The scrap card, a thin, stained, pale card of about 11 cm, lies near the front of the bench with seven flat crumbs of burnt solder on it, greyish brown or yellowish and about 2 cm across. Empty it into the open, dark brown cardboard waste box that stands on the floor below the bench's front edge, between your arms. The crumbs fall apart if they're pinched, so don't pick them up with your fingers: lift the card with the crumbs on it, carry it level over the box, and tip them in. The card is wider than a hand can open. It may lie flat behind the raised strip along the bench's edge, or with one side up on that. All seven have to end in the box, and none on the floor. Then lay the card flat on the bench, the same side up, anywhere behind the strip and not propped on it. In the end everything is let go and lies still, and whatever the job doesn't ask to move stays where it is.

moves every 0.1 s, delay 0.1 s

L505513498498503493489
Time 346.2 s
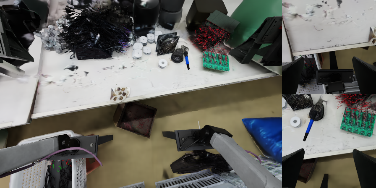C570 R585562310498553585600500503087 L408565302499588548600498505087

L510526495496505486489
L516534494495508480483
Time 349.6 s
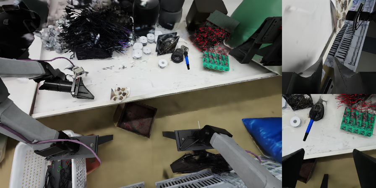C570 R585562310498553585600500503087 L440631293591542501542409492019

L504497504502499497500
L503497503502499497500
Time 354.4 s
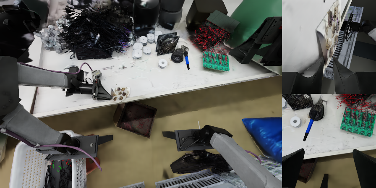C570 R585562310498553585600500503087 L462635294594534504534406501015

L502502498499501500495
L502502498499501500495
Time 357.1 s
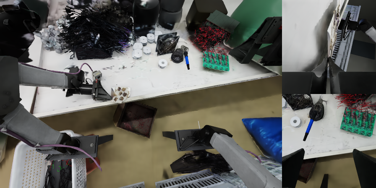C570 R585562310498553585600500503087 L463634292595530503530404503002

L500475505502499482499
L499476509506499484500
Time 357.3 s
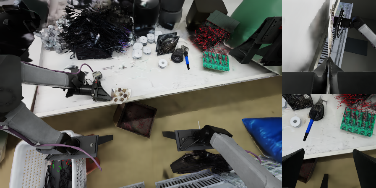C570 R585562310498553585600500503087 L464631291597523500523403507001

L498479511507498487500
L497483515510497489500
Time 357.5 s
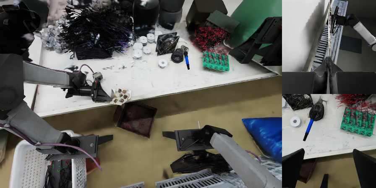C570 R585562310498553585600500503087 L464630289598520499520402510000

L497485517510497491500
L497485517509497491500
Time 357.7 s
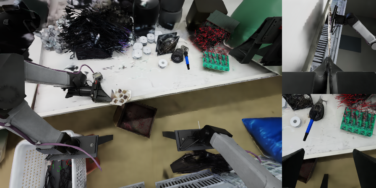C570 R585562310498553585600500503087 L464629289598519499519402509000

L497485517509496491500
L497485518509496491500
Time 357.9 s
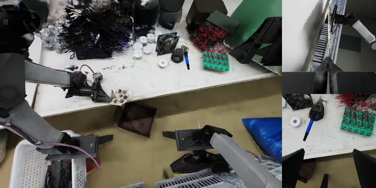C570 R585562310498553585600500503087 L464629289598518498519402510000

L497485514506497492500
L498487509504498494500
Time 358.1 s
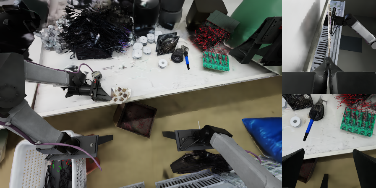C570 R585562310498553585600500503087 L464628291599516501515401506000

L499493506504498496500
L500497502502499497500
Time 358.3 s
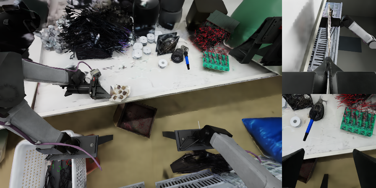C570 R585562310498553585600500503087 L464626293599512502512401502000

L500498498
L500499497
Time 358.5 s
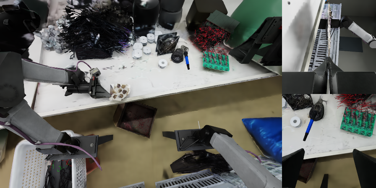C570 R585562310498553585600500503087 L464626294599511503511401501000

L500501498
L500502499
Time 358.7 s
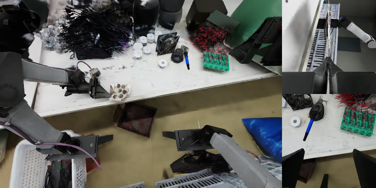C570 R585562310498553585600500503087 L464625294599510503510401501000

L500502498
L500502498
L500502498
L500502498
L500502498
L503501497499501501500
L506501497500503501500
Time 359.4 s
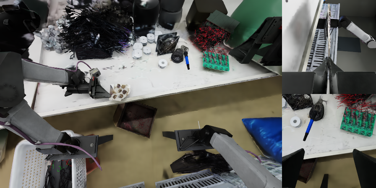C570 R585562310498553585600500503087 L464625293599510503510400501000

L514499494500507502500
L521498493502510503500
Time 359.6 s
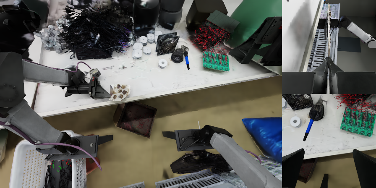C570 R585562310498553585600500503087 L464626293599510503510401502000

L528498491503513503500
L528496493503512503500
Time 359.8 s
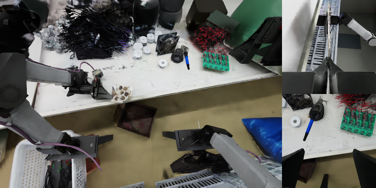C570 R585562310498553585600500503087 L467626291599510497510401501000

L525494496502511503500
L517493498501507503500
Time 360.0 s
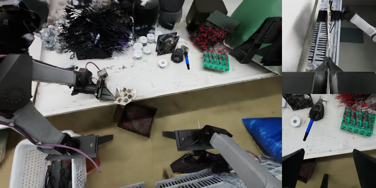C570 R585562310498553585600500503087 L471627289599511491511401499000

L515492501503506502500
L514492502503506502500
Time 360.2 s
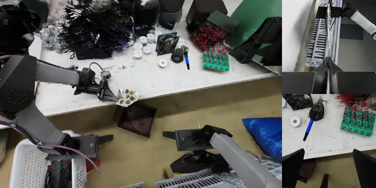C570 R585562310498553585600500503087 L473627288599512487512401500000

L515492501504506501500
L514492503505505501500
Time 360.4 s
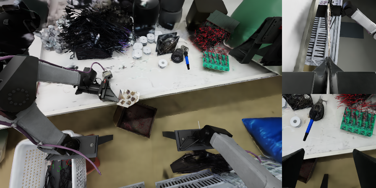C570 R585562310498553585600500503087 L475626287598512485512401500000

L513492502504505501500
L511492502502504501500
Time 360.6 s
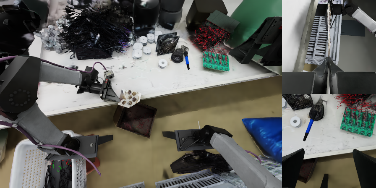C570 R585562310498553585600500503087 L476627287598512483512401498000

L511492503507505500500
L512491503511505500500
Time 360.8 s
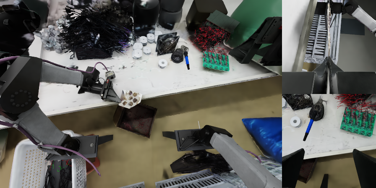C570 R585562310498553585600500503087 L477626286598512481512401499000

L511492504519506498500
L508492503524505497500
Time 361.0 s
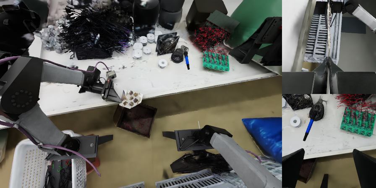C570 R585562310498553585600500503087 L478626286597512480512401496000

L506492505528505496500
L505491504530505495500
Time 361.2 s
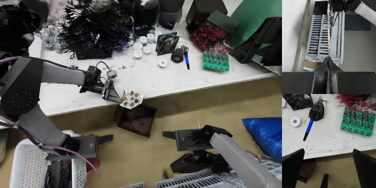C570 R585562310498553585600500503087 L479626286597512479510401488000

L505493503529505496500
L505493503528505496500
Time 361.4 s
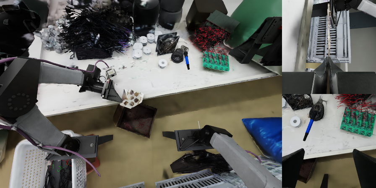C570 R585562310498553585600500503087 L479626287597512480507403475000

L505493501526505496500
L505494500524505497500
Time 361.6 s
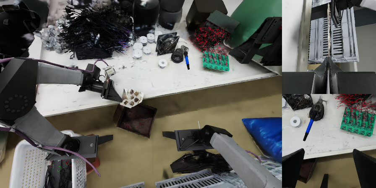C570 R585562310498553585600500503087 L479626287597512480504407464000

L505494500522504497500
L505493499521504497500
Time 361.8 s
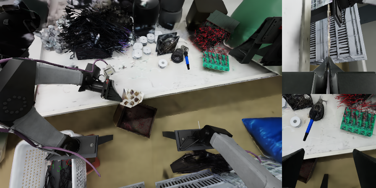C570 R585562310498553585600500503087 L479626287597512480502410456000

L505494498520504497500
L505494498520504497500
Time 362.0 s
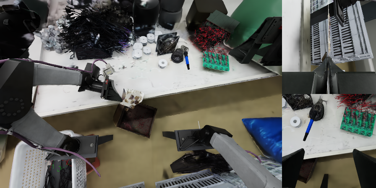C570 R585562310498553585600500503087 L479626287597512480500414449000

L504494498516504498500
L504494498512503499500
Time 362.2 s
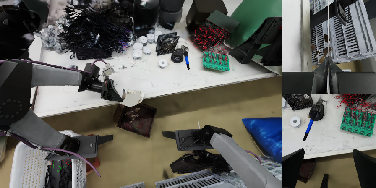C570 R585562310498553585600500503087 L479626287597512480498418443000

L505494500509503500500
L505494500508502500500
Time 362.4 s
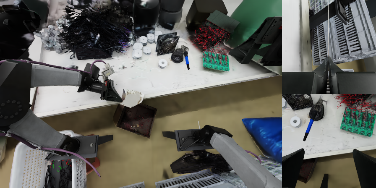C570 R585562310498553585600500503087 L479626287597512480498420441000

L505494500506502500500
L504493499505502500500
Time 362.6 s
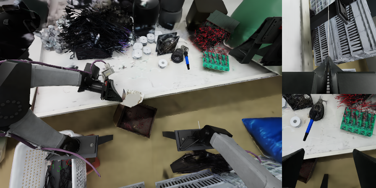C570 R585562310498553585600500503087 L479626287597512480497421439000

L503495499503502501500
L502498500
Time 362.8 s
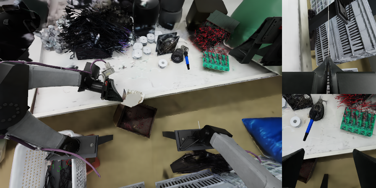C570 R585562310498553585600500503087 L480625287597513479496422437000

L502499503503501500500
L501498504
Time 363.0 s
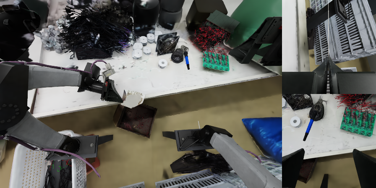C570 R585562310498553585600500503087 L480625286597513478496422438000

L501498505
L501498504
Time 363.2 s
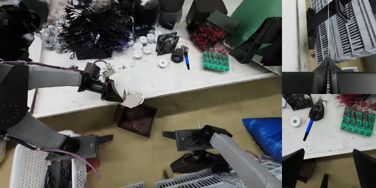C570 R585562310498553585600500503087 L480625286597513478496423436000

L500499502
hold
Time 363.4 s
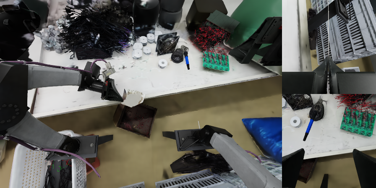C570 R585562310498553585600500503087 L480625287597513478496424435000

hold
hold
